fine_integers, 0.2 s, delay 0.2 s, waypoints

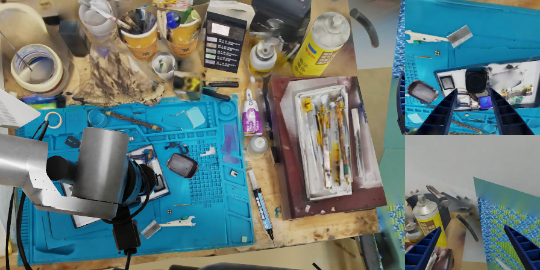R 439 -325 247, 94 25 -24, 26 -97 3, 102. L 226 177 50, 1 0 -100, -32 95 0, 52. Camera 159 28 1027, 19 2 -98, 9 -100 0
43899,-32483,24749,-23452,-3337,-18424,10220,22641,17684,5027,-5142,30908,-57,5196

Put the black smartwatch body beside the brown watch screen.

43899,-32483,24749,-23452,-3337,-18424,10220,22284,18028,4230,-4949,30957,-61,5195
